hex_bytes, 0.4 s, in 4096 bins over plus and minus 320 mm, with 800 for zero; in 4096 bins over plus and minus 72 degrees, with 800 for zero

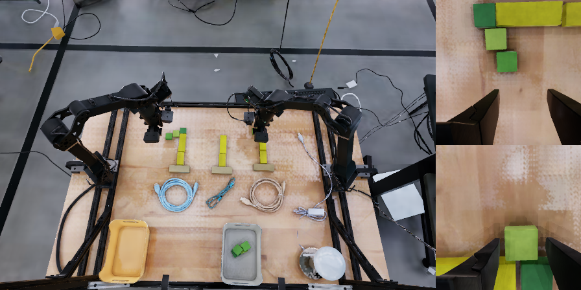R 175 1020 532, -16 99 1, 3 -1 100, 37. L -226 945 492, 14 99 -2, -1 -1 -100, 37. Camera 1043, 1 91 41, 100 -1 0

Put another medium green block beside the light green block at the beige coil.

83A7B16CA8027FD8028AC8008008008008008008AF
